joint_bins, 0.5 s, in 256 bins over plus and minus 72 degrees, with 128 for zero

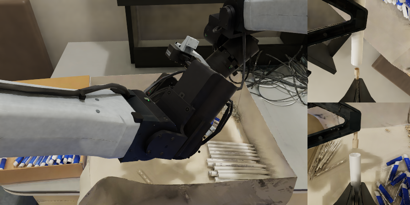R joints 17 131 111 -74 -56 -79, 373 -76 118, -28 78 -56, 96 17 -23, 8. L joints -62 118 85 -10 -64 96, 365 -27 162, 94 14 -30, -31 69 -66, 1. Camera -34 -11 492, 74 -3 -67, -7 -100 -3

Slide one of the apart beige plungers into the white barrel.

128 128 128 128 128 128 0 128 128 128 128 128 128 0
